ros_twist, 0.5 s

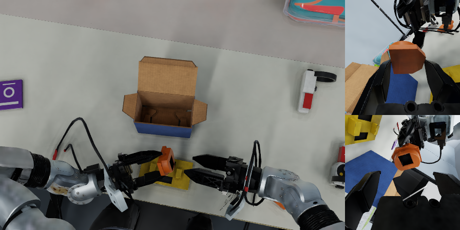R 215 -42 122, -3 98 -19, -49 15 86, 78. L 201 26 106, 52 -85 9, -58 -42 -70, 44. Camera 115 -26 899, 24 7 -97, 28 -96 0

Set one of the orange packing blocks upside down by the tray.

right_twist: {linear: {x: -0.002, y: 0.052, z: -0.008}, angular: {x: 0.02, y: 0.02, z: 0.00}}
right_gripper: {position: 0.077}
left_twist: {linear: {x: 0.000, y: 0.000, z: 0.000}, angular: {x: 0.00, y: 0.00, z: 0.00}}
left_gripper: {position: 0.032}
